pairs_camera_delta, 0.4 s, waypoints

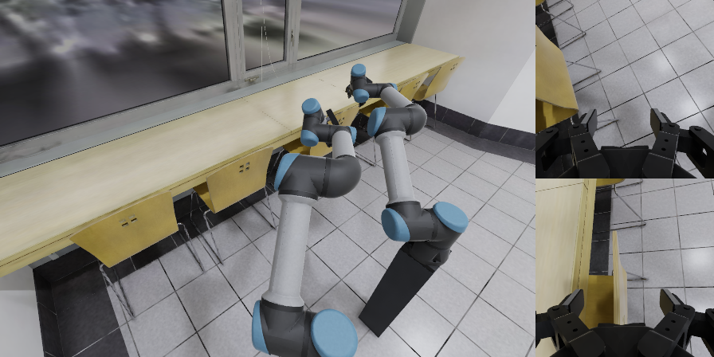R 549 -486 1669, 24 31 92, 60 70 -39, 85. L 303 -196 1354, 43 38 82, 26 82 -52, 60. Camera 941, 0 -74 -68

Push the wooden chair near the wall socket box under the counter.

R: position x=+33 y=-15 z=-66 rotation rx=+0.2 ry=+0.1 rz=+0.0 | L: position x=+0 y=+0 z=+0 grip=-1
